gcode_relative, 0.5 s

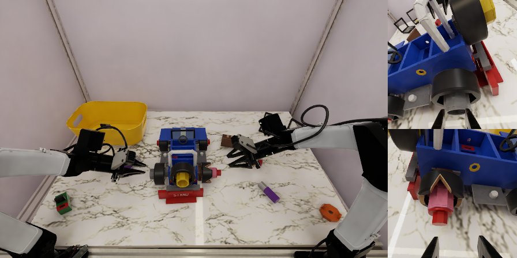R 303 -143 102, 0 87 -50, 99 5 10, 38. L 257 177 106, 15 -90 -41, -94 1 -35, 21. Camera -161 -1 647, 76 0 -65, 0 -100 1

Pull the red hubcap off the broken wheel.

T1 G91 G1 X0.5 Y4.9 Z-3.7 A0.3 B-0.9 C-0.1 S38.4
T2 G91 G1 X0.1 Y0.6 Z-1.5 A0.3 B-0.2 C-0.1 S20.8
